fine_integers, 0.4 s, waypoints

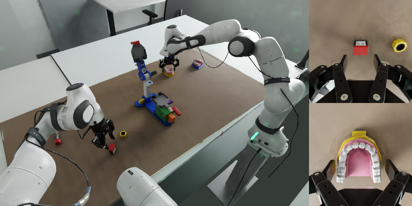R 730 -280 19, 0 0 -100, 45 89 0, 87. L 373 388 79, -21 -14 -97, 55 -84 0, 58. Camera -175 522 868, 57 -42 -70, -59 -81 0
73026,-27981,1948,-7257,-30525,-34,8709,37301,38790,7861,29167,8707,-3758,5815

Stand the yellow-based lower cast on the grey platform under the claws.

72576,-28241,1280,-7441,-30474,49,8757,37300,38782,7859,29167,8709,-3756,5843
